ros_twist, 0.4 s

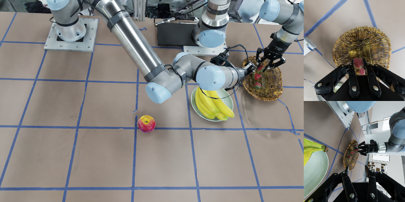R 382 449 171, -43 75 -50, -25 44 86, 59. L 237 621 54, 16 -10 -98, 51 86 -1, 32. Camera 869 13 802, -49 6 -87, 1 100 6

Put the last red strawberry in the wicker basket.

right_twist: {linear: {x: 0.003, y: -0.006, z: 0.004}, angular: {x: 0.00, y: 0.00, z: 0.00}}
right_gripper: {position: 0.058}
left_twist: {linear: {x: -0.005, y: 0.007, z: -0.017}, angular: {x: 0.00, y: 0.01, z: 0.01}}
left_gripper: {position: 0.000}
